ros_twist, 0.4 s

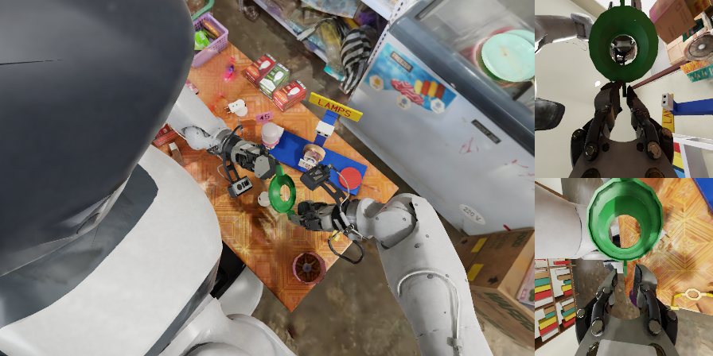R 258 -156 227, -41 61 -68, 82 -9 -57, 28. L 297 -40 269, 16 -92 36, 82 -8 -57, 6. Camera 128 -177 925, 20 19 -96, 71 -71 1

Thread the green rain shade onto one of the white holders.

right_twist: {linear: {x: -0.004, y: 0.007, z: -0.007}, angular: {x: 0.00, y: 0.00, z: 0.01}}
right_gripper: {position: 0.019}
left_twist: {linear: {x: 0.000, y: 0.000, z: 0.000}, angular: {x: 0.00, y: 0.00, z: 0.00}}
left_gripper: {position: 0.000}
